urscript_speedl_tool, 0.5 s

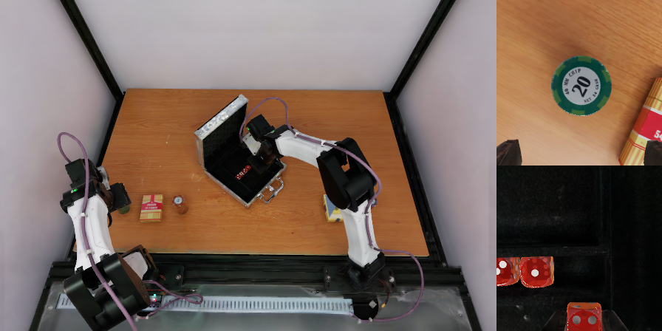R 27 894 552, -22 94 24, 69 -3 72, 14. L -411 817 373, -19 91 37, 88 -1 47, 58. Camera 934, -1 85 52, 100 1 0

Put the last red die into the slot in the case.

speedl(in_tool([0.001, -0.001, 0.000, 0.00, 0.01, 0.00]), a=5) # right
rq_move(255) # right
speedl(in_tool([0.000, 0.000, 0.000, 0.00, 0.00, 0.00]), a=5) # left
rq_move(87) # left
